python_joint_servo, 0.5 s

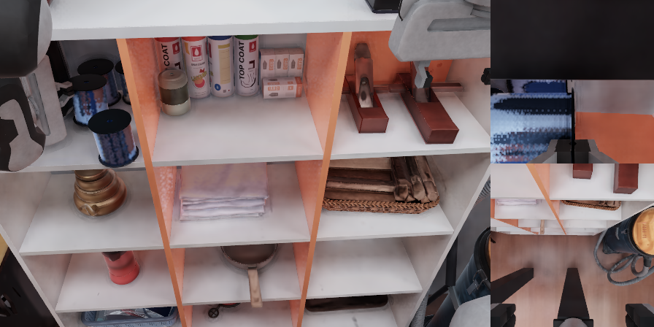R joints 0 -43 1 -145 0 103 46, 327 -300 619, 1 -1 -100, 1 -100 1, 78. L joints -21 33 38 -121 -130 104 96, 670 359 411, 81 -58 -13, 11 -6 99, 2. Camera -141 10 907, 74 -4 -67, -6 -100 -1
right.servo_j([0.007, -0.753, 0.014, -2.537, 0.005, 1.797, 0.795])
right.gripper.move(0.078)
left.servo_j([-0.370, 0.572, 0.672, -2.105, -2.272, 1.817, 1.681])
left.gripper.move(0.002)

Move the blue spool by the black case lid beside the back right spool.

left.servo_j([-0.371, 0.555, 0.665, -2.127, -2.301, 1.814, 1.719])
left.gripper.move(0.000)
